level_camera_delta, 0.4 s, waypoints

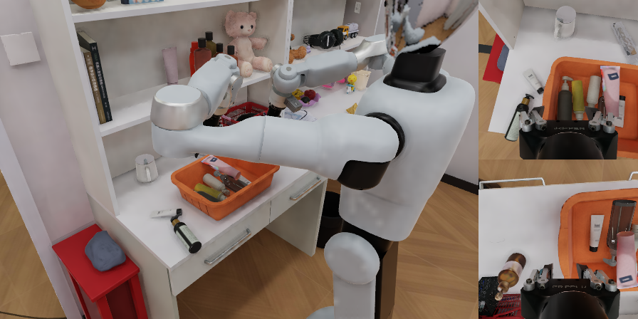R 103 646 1217, -24 94 25, -73 0 -68, 43. L -119 568 974, -24 94 22, 59 -3 80, 75. Camera 835, 0 53 85, 100 0 0

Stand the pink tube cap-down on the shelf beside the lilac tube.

R514514505494501495499 L510515524502501496499
